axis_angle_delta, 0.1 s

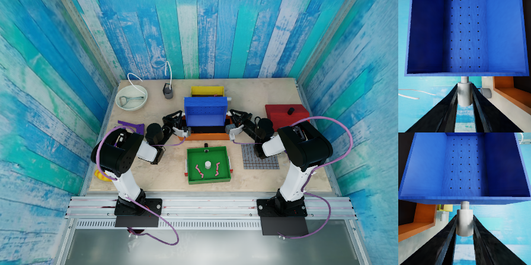R 404 -112 141, 76 65 -2, 3 -1 100, 22. L 398 134 143, 87 -50 -2, -2 0 -100, 22. Camera -108 22 852, 49 3 -87, 1 -100 -2

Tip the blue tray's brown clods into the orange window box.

right position: 0.0 0.0 0.0; gripper: 0.0
left position: 0.0 0.0 0.0; gripper: 0.0
